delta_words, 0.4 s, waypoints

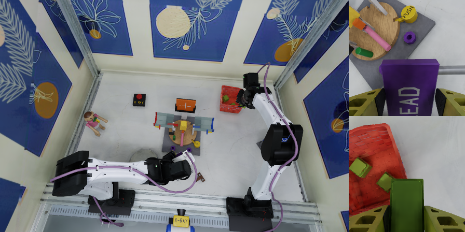R 391 816 592, 25 85 46, 88 0 -48, 31. L 35 844 280, 33 75 58, 56 34 -76, 50. Camera 946, 2 85 52, 100 -2 0

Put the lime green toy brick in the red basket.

R left 36 up 3 away 61 tipaway 3 ccw 17 tipleft 3 close 11 L right 2 down 8 near 5 tipnear 13 ccw 10 tipright 1 close 25
